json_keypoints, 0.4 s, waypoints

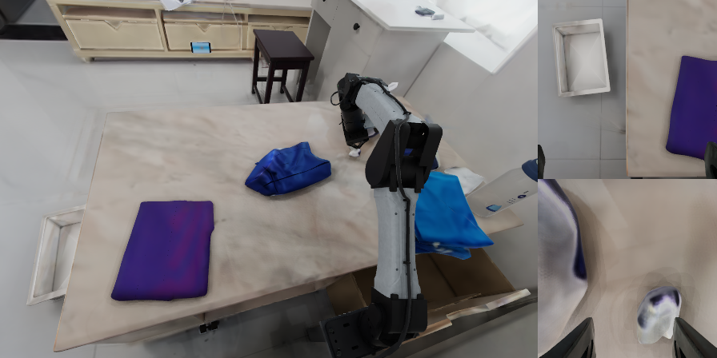R 507 -502 504, 4 -55 -84, -96 20 -18, 48. L 275 336 756, 47 0 -88, 2 -100 1, 98. Camera 55 -1 1011, 54 -24 -80, -25 -96 12
{"right": {"points": [502.1, -436.7, 604.7, 539.8, -509.4, 510.7, 474.4, -495.5, 498.3]}, "left": {"points": [218.5, 336.6, 861.2, 276.7, 277.2, 756.4, 274.3, 395.4, 754.7]}}

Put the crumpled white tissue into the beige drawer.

{"right": {"points": [499.8, -441.9, 557.1, 528.6, -513.2, 458.8, 461.4, -498.5, 452.6]}, "left": {"points": [218.4, 336.6, 861.1, 276.7, 277.2, 756.4, 274.2, 395.4, 754.8]}}
